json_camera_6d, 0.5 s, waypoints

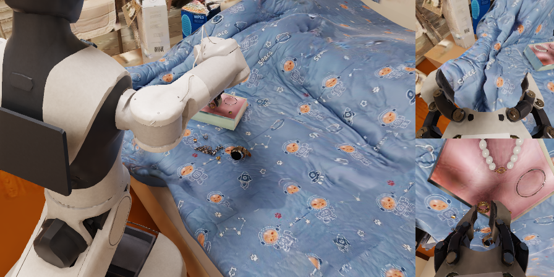R 17 -134 1565, 3 63 77, 94 -28 19, 21. L -376 -265 1516, 52 -37 77, 85 33 -41, 126. Camera 1041, 0 -74 -67
{"right": {"position": [0.017, -0.134, 1.565], "rotation": [-0.333, -0.723, 0.605, 0.942, -0.278, 0.187], "gripper": 0.021}, "left": {"position": [-0.376, -0.265, 1.516], "rotation": [0.103, -0.867, -0.487, 0.848, 0.332, -0.413], "gripper": 0.126}}

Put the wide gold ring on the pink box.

{"right": {"position": [0.023, -0.136, 1.579], "rotation": [-0.330, -0.700, 0.634, 0.943, -0.281, 0.180], "gripper": 0.010}, "left": {"position": [-0.376, -0.265, 1.516], "rotation": [0.103, -0.867, -0.487, 0.848, 0.332, -0.413], "gripper": 0.126}}
